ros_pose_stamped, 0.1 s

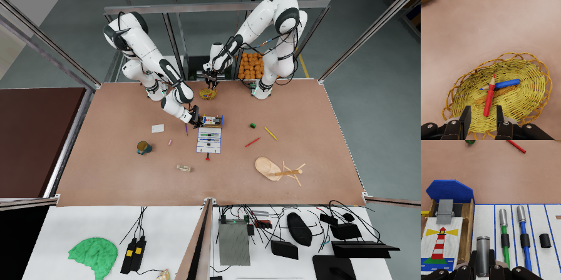R 403 -52 130, 3 61 -79, 100 -5 0, 17. L 9 21 106, 24 -16 -96, -50 -87 2, 34. Camera 859 38 1039, -33 -2 -94, 0 100 -2
right_pose: {position: {x: 0.4028, y: -0.0522, z: 0.1304}, orientation: {x: -0.686, y: -0.652, z: -0.235, w: 0.224}}
right_gripper: {position: 0.0170}
left_pose: {position: {x: 0.0092, y: 0.0212, z: 0.1065}, orientation: {x: 0.956, y: -0.254, z: 0.141, w: 0.048}}
left_gripper: {position: 0.0336}

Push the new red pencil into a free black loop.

right_pose: {position: {x: 0.4026, y: -0.0524, z: 0.1305}, orientation: {x: -0.686, y: -0.652, z: -0.235, w: 0.224}}
right_gripper: {position: 0.0000}
left_pose: {position: {x: 0.0488, y: 0.0505, z: 0.1234}, orientation: {x: 0.977, y: -0.153, z: 0.145, w: 0.029}}
left_gripper: {position: 0.0338}
